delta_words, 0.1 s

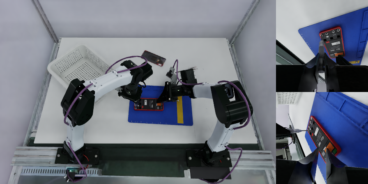R 109 910 447, -82 55 16, 57 76 32, 22. L -16 852 411, -12 99 2, 35 2 94, 14. Camera 946, -1 88 48, 100 1 0

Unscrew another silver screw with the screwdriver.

R right 8 up 19 near 5 tipaway 14 ccw 2 tipright 4 open 1 L left 6 up 36 near 3 tipaway 3 tipright 4 close 14
